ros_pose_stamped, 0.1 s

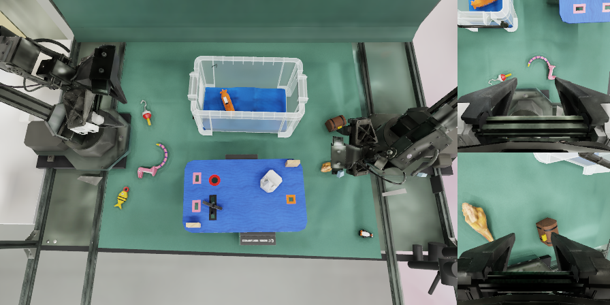R -13 -284 84, 48 28 -83, 85 8 52, 52. L -34 274 312, 0 -43 -91, -100 -1 0, 52. Camera -302 24 873, 30 2 -95, 2 -100 -1
right_pose: {position: {x: -0.0127, y: -0.2836, z: 0.0843}, orientation: {x: 0.622, y: 0.727, z: 0.274, w: 0.097}}
right_gripper: {position: 0.0518}
left_pose: {position: {x: -0.0344, y: 0.2742, z: 0.3119}, orientation: {x: 0.694, y: -0.686, z: 0.153, w: 0.155}}
left_gripper: {position: 0.0522}

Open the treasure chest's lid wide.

right_pose: {position: {x: 0.0054, y: -0.2909, z: 0.0805}, orientation: {x: 0.641, y: 0.697, z: 0.274, w: 0.167}}
right_gripper: {position: 0.0521}
left_pose: {position: {x: -0.0343, y: 0.2741, z: 0.3117}, orientation: {x: 0.694, y: -0.686, z: 0.154, w: 0.155}}
left_gripper: {position: 0.0525}
